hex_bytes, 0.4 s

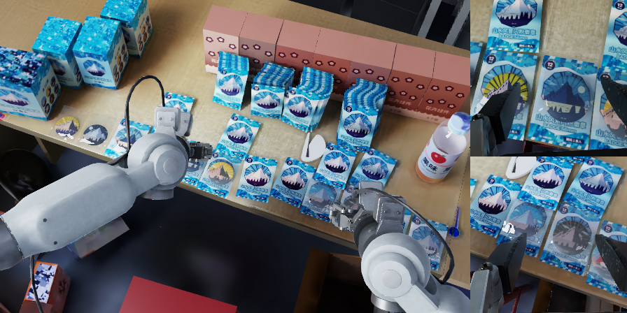R 231 991 455, 3 76 64, 100 0 -5, 66. L -105 1037 609, 6 83 55, 99 0 -11, 73. Camera 1087, 0 87 49, 100 0 0

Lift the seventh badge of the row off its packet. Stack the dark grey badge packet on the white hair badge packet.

81A589B0A86A4B57AB5BE6D8D3481D7A67DD8A845A
